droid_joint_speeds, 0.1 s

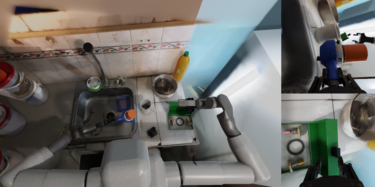R joints -66 85 73 -110 16 16 71, 384 -359 328, 35 29 -89, 94 -7 34, 38. L joints -93 85 127 -117 -130 23 -26, 337 119 274, 33 -91 -27, -15 -33 93, 24. Camera 42 -45 1238, 45 -2 -89, -8 -100 -2

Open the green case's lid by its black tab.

[0.00, 0.00, 0.00, 0.00, 0.00, 0.00, 0.00, 0.45, 0.01, 0.01, -0.01, 0.00, 0.00, 0.00, -0.01, 1.00]
